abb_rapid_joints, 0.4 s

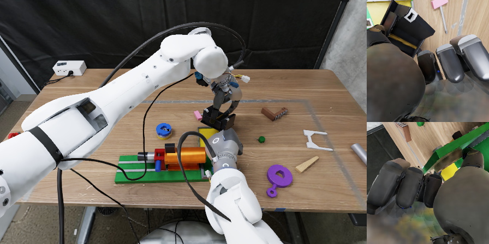R joints -70 -26 -41 -130 -127 -19 57, 425 -113 86, 30 -51 -81, -94 -1 -34, 51, tips -62 -136 229, -60 -199 229, -27 -140 130, -8 -146 122, 9 -152 116. L joints 1 5 56 -69 55 -24 -59, 556 -89 128, -1 44 -90, 73 -61 -31, 66, tips -68 135 220, -71 216 219, -28 152 127, -8 158 118, 9 162 111. Camera 64 4 642, 67 3 -74, 2 -100 -2
T_ROB_R: MoveAbsJ [-70.3,-25.8,-41.3,-130.2,-127.3,-19.5,56.8], vmax, fine, tool0;
T_ROB_R: g_MoveTo 50.7;
T_ROB_R: Set_thumb [-62.0,-135.9,229.3];
T_ROB_R: Set_index [-59.9,-199.3,228.8];
T_ROB_R: Set_middle [-27.4,-139.9,130.5];
T_ROB_R: Set_ring [-7.8,-146.3,121.5];
T_ROB_R: Set_little [8.7,-151.8,116.1];
T_ROB_L: MoveAbsJ [0.6,4.5,55.8,-68.7,55.1,-23.6,-58.7], vmax, fine, tool0;
T_ROB_L: g_MoveTo 65.5;
T_ROB_L: Set_thumb [-67.9,134.7,219.8];
T_ROB_L: Set_index [-70.5,215.6,218.8];
T_ROB_L: Set_middle [-27.8,151.9,126.7];
T_ROB_L: Set_ring [-8.5,157.5,117.9];
T_ROB_L: Set_little [9.2,162.2,111.3];

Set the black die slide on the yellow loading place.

T_ROB_R: MoveAbsJ [-70.3,-25.8,-41.3,-130.2,-127.3,-19.5,56.9], vmax, fine, tool0;
T_ROB_R: g_MoveTo 67.8;
T_ROB_R: Set_thumb [-65.4,-129.1,229.4];
T_ROB_R: Set_index [-62.2,-205.5,228.7];
T_ROB_L: g_MoveTo 56.7;
T_ROB_L: Set_thumb [-68.2,134.0,219.7];
T_ROB_L: Set_index [-70.3,215.0,218.8];
T_ROB_L: Set_middle [-27.9,151.9,126.7];
T_ROB_L: Set_ring [-8.5,157.6,117.8];
